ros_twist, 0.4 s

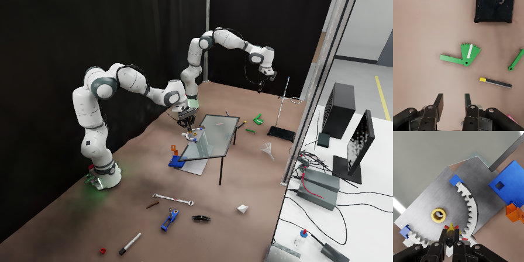R 316 -49 227, 26 4 -97, -57 -80 -19, 12. L 597 636 284, -5 1 -100, 4 -100 -1, 34. Camera 954 -1103 1122, -39 70 -60, 88 48 0

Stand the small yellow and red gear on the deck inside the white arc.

right_twist: {linear: {x: 0.003, y: 0.000, z: -0.012}, angular: {x: -0.01, y: 0.01, z: 0.01}}
right_gripper: {position: 0.000}
left_twist: {linear: {x: 0.000, y: 0.000, z: 0.000}, angular: {x: 0.00, y: 0.00, z: 0.00}}
left_gripper: {position: 0.033}
